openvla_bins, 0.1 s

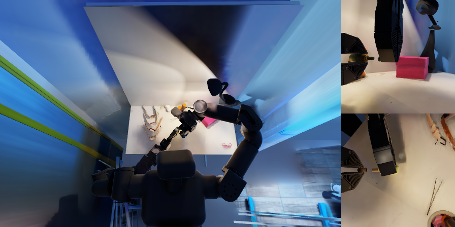R 92 144 1146, -1 46 89, 77 -56 30, 7. L 50 110 1173, 61 -70 37, 0 46 89, 15. Camera 1198, -1 -40 -92

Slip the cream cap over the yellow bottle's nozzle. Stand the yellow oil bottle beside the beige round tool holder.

126 126 128 128 128 128 0 128 128 128 128 128 128 0
